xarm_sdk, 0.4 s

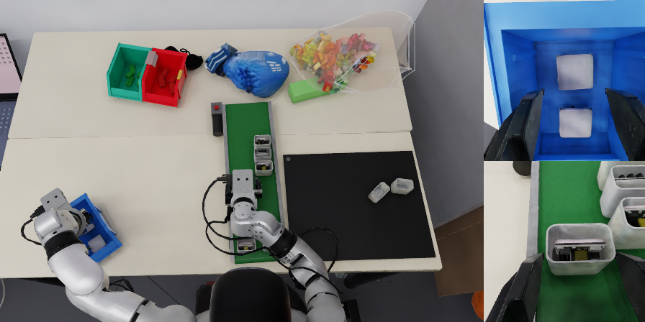R 370 12 60, 81 0 -58, 2 -100 2, 58. L 249 421 62, 20 17 -96, 60 -80 -1, 50. Camera 30 8 1008, 39 1 -92, 0 -100 -1
right.set_servo_cartesian([369.7, 11.9, 59.7, 177.7, -54.2, 2.7])
right.set_gripper_position(599)
left.set_servo_cartesian([249.3, 421.2, 62.5, -179.3, -15.4, 37.0])
left.set_gripper_position(523)

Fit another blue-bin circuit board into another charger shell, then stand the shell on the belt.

right.set_servo_cartesian([349.3, -39.8, 113.1, 178.7, -61.8, -4.8])
right.set_gripper_position(604)
left.set_servo_cartesian([251.9, 421.1, 26.1, -180.3, -16.0, 37.5])
left.set_gripper_position(524)
